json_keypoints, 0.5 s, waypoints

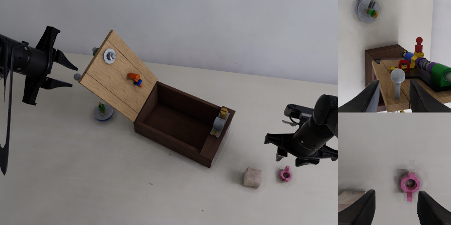R 374 -307 83, 5 4 -100, -8 -100 -4, 43. L 380 250 270, 48 -36 -80, 82 -15 56, 33. Camera 9 -63 697, 59 12 -80, 20 -98 0
{"right": {"points": [367.5, -311.6, 202.6, 376.1, -275.3, 84.1, 371.1, -338.6, 81.5]}, "left": {"points": [322.5, 292.8, 365.6, 401.9, 245.8, 284.5, 358.6, 253.9, 254.8]}}

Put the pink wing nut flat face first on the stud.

{"right": {"points": [359.1, -323.0, 174.9, 363.1, -291.7, 55.1, 356.9, -353.5, 54.8]}, "left": {"points": [322.4, 292.7, 365.9, 402.4, 245.7, 285.3, 358.7, 253.8, 255.1]}}
